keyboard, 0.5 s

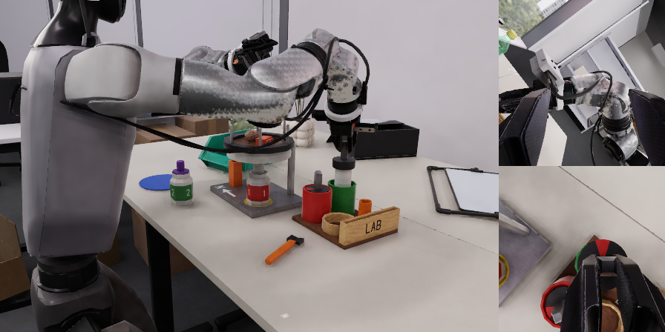R 176 192 761, 19 82 54, 95 -1 -32, 12. L 58 35 859, 74 -13 -67, -45 -83 -34, 56. Camera 327, 0 29 96, 100 0 0

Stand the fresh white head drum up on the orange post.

R> a8 r29 w3 i2 q10 l13 x12
